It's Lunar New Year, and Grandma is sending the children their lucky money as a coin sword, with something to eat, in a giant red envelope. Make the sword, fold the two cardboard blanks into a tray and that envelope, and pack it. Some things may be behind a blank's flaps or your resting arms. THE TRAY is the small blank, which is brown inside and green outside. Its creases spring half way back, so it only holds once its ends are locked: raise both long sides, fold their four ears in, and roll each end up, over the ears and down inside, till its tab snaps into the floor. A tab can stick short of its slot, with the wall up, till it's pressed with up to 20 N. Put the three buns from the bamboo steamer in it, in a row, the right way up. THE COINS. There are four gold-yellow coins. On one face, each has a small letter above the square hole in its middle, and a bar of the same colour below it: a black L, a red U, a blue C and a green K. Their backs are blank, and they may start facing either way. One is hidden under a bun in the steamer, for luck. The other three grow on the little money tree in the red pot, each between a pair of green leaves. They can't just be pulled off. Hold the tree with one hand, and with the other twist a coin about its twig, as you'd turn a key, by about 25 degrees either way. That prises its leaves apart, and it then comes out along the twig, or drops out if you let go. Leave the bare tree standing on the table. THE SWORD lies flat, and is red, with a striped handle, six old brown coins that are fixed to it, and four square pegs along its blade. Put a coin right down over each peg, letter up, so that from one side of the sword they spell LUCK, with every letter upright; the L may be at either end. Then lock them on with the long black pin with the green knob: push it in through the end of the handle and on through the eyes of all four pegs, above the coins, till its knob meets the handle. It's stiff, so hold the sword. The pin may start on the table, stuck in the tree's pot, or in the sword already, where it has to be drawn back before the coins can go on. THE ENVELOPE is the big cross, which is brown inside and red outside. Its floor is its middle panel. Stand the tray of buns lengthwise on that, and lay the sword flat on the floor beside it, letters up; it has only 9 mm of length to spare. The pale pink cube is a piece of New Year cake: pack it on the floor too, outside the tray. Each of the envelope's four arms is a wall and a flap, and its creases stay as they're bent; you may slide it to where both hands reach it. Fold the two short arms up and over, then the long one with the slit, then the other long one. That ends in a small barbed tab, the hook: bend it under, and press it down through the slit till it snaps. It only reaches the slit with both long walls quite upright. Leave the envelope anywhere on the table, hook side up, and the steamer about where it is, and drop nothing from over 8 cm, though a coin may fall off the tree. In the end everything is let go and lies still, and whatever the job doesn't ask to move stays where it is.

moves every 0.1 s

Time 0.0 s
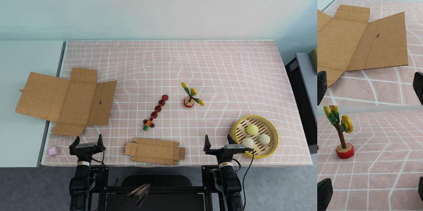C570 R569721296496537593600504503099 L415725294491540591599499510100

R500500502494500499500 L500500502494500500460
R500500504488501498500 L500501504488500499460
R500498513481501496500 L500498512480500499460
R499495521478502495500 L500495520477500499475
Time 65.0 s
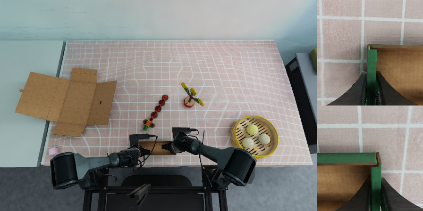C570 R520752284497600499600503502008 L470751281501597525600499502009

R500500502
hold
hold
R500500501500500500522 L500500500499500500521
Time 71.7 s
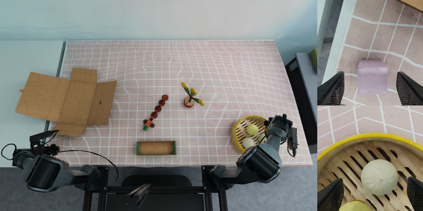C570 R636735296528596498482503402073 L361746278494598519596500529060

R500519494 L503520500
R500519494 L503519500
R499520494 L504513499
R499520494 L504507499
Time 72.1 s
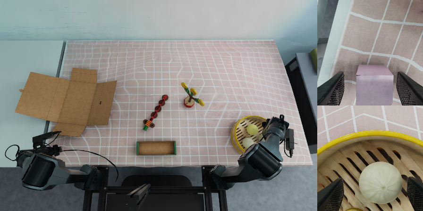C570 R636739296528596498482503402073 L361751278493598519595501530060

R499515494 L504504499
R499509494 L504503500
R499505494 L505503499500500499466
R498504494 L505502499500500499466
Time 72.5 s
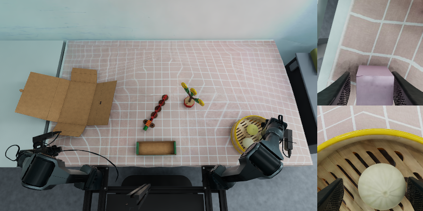C570 R636742296529596498482503402073 L361751278493598519596501530037

R498504494 L505502499500500498481
R498504493 L504502499
R498503493 L504502499
R498503494 L504502499
R498503494 L504502499
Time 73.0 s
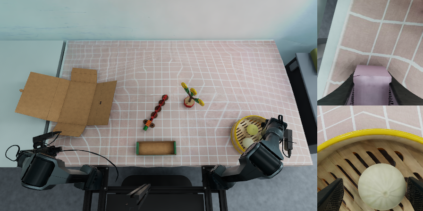C570 R637742296529596498482503402073 L361751278493598520595501530028

R498503493498500500467 L504501499
R498503494498500500467 L504501499
R498503494498500500481 L504501499
R498503495499500501492 L503501499
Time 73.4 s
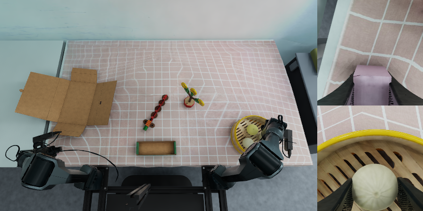C570 R637742296529596497482503402047 L361751278493598520595501530028

R497503495499500501493 L503501499
R497503495499500501493 L503501500
R497503495 L503501500
R497503495 L503501499
R497503495 L503485500499501500500
R497503495 L503469500
R497486495 L513457517500506499500
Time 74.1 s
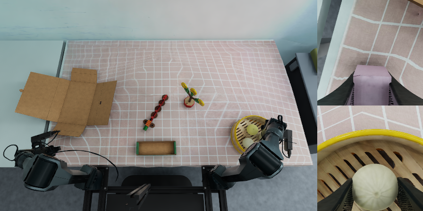C570 R637743296529596497482503402047 L361748278493598520595500530028

R497469495 L523453533499511499500
R493445494499497500490 L534467551499516499500
R491426494500494499490 L540481561499518499500
R468437501500487499490 L542490565499519500500
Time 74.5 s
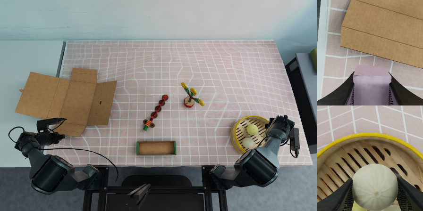C570 R634727294528596497486502401047 L371736296497598521599500512028

R446455507500482499504 L542492566500518500500
R429477516500476500500 L541498566499516500500
R423490519500473500490 L541502565499515500500
R421496520500471501490 L529516546499509500500
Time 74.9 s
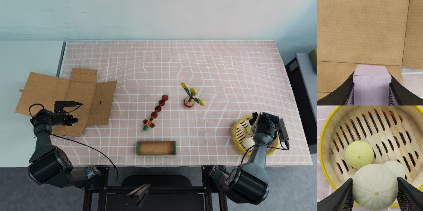C570 R611719300528596506515501401047 L385736318503598520600499492028

R422497520500470500504 L517529527499505500500
R423497519500467499500 L505524513
R424497519500466499490 L501513506
R425496519500464499490 L502504503
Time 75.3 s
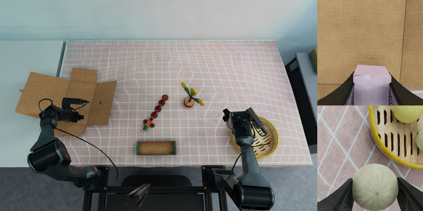C570 R584719308523596516552502415047 L387743323503598519600499490028

R425496519501463499504 L503501502
R424495520501462499500 L503501501
R424495523502462499500 L503501501
R422497517502461499490 L503501501
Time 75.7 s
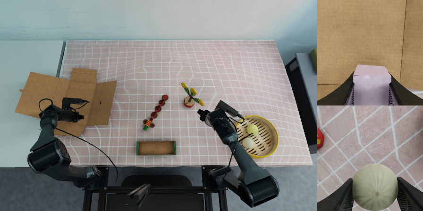C570 R559720314514596523583501444047 L387743323503598520600499490028

R421499511502461499490 L503501501
R422504495502461500504 L503501501
R424507482502462500500 L502501500
R426510471502464501500
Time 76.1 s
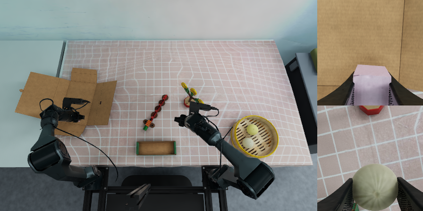C570 R533722312503596527599501486047 L387743323503598520599500489028

R429513465502466500500
R431515463502468500500
R431515462502470500490
R430514462502474500504
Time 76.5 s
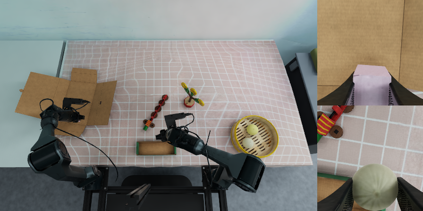C570 R510728299494596526597500523047 L387743323503598520599500489028

R428512463502477501500
R428513465502485503490
R428516465501491503490
R448524476501497503504
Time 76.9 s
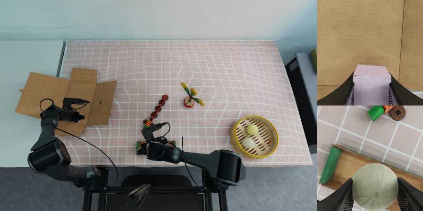C570 R490734288490596524592500539047 L387743323503598520599500489028

R466531486
R483527496
R491519500
R496514500
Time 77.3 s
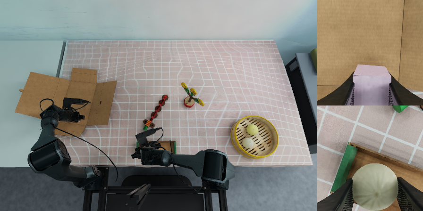C570 R482744284488596525592501539047 L387743323503598520599500489028

R497513500
R497509500
R497504500
R498500500
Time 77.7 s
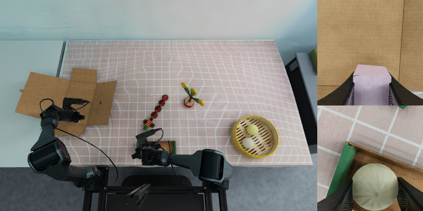C570 R482747284488596525592501539047 L387743323503598520599500489028

R498499500
hold
R498499500
R498499500
R498499500
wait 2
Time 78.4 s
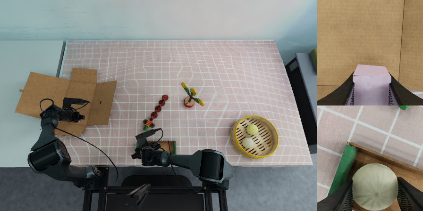C570 R481747284488596526592501539047 L387743323503598520599500489028

hold
hold
R500499500500500500514 L500505501
R500499500500500500508 L500510501
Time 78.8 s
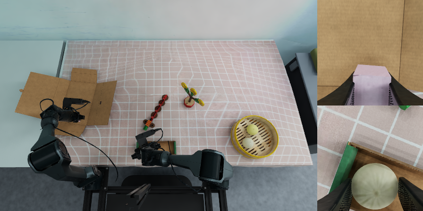C570 R481747284487596526592501540054 L387744323502598520599500490028

R500499500500500500508 L500515500
L500518500
R500495500500500500505 L500518500
R500491500 L500518500
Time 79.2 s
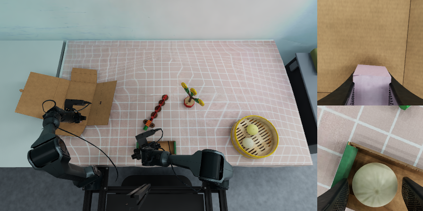C570 R481747284487596526592501540060 L387748323502598520600500491028

R502477500 L500513500
R504462501 L500508500
R528461505500503501500 L501504499
R552467509500506500500 L501503499
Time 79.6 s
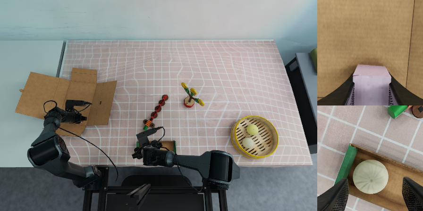C570 R485737285486595527592503539061 L387750323502598520600500491028

R571481512499511499500 L501503499499501500525
R579491514499515498500 L500502499499501500525
R580495514499518498500 L500502499499501500512
R579495513499521499500 L500503499
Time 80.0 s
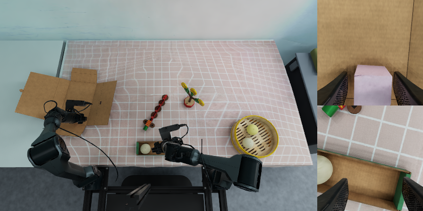C570 R507733289490595528596502527061 L387751323502598520600500491052

R580494513499523500500 L500497499
R580494513499525500500 L500490499
R580495512499526499512 L501476499
R580495511498526499512 L500463499
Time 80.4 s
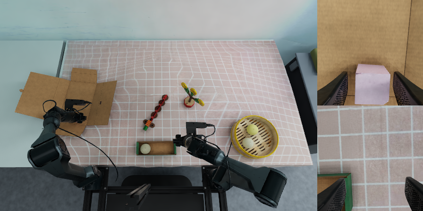C570 R536731295499595530600503495070 L387747324502598521600500492052

R577496510498524499506 L500445498500508501500
R573496508498523499500 L500434497500514501500
R567496506499520499500 L508430492499521500500
R563496506499519500500 L515431487499525500500
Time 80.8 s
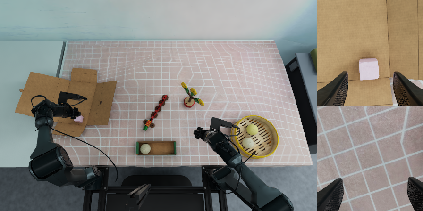C570 R558729298507595529595502470073 L389729325505597523598500480052

R561496505499517500500 L534452477499528500500
R559496505498516500500 L550471470499529500500
R560494509500516500500 L561489465499529499539
R562492514501516501500 L566499463500528499539
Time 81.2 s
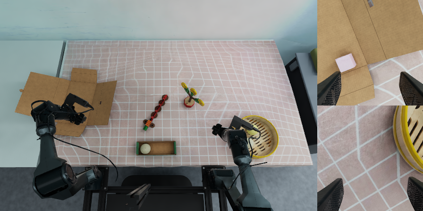C570 R583727299515596525585500447073 L404716316511597521585502448076

R568492516502515501500 L563508458500524498523
R572492517502514500500 L559514454500521499500
R575492517502510500500 L546516458499513499500
R575492517502507500500 L535515465500507500500
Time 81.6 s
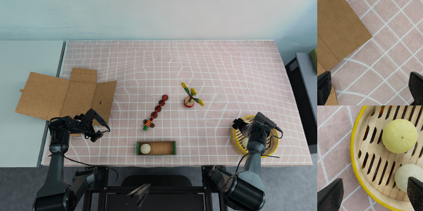C570 R607726303518596520575500434073 L424720301518597517572499430089

R562500515502503500500 L518508481
R547508512 L507503492
R526508508
R513503506 L497499500
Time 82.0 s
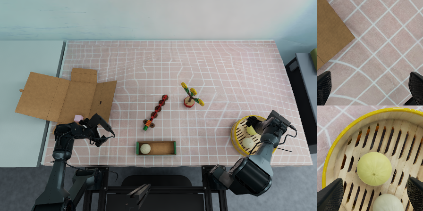C570 R621729306518596520574500433073 L427722298519597517572499430089

R505498505 L497500500
R504497504 L497500500
R503497503 L497500500
R503497503 L497500499
R503498503 L497500499
R503498503 L498500499
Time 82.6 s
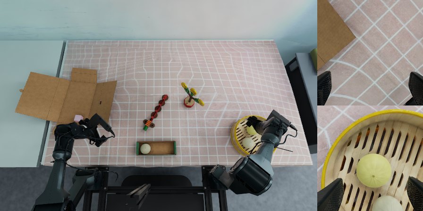C570 R621729306518596520574500433073 L427722298518597518571499430089

R503497503 L498499500
R503497503 L498499500
R503498503 L498499500
R503498503
R503498503
R503497503
R503497503
R502498503
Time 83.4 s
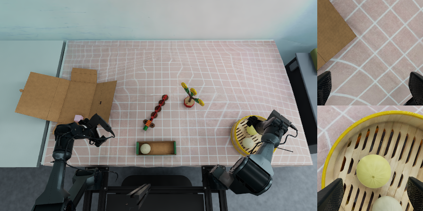C570 R621729306518596521574501433073 L427722298517597518571500430089

R502498503
R502498503
R502499503
R501499502
R502498502
R501498502
R501499502
R501499502
R501498502
R502507503
R503515505
R502523504
R499527502
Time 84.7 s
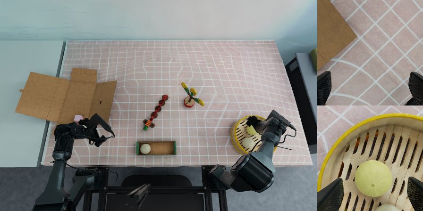C570 R623733307519596522574501432073 L427722298517597518571500430089

R498525501
R498522501
R498520501
R498519500
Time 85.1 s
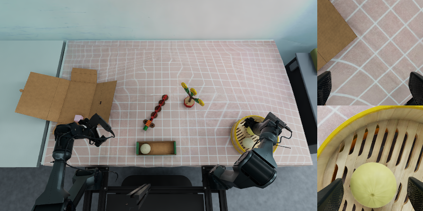C570 R623740307519596522573501432073 L427722298517597518571500430089

R498513500
R498508500
R498504500
R497503500
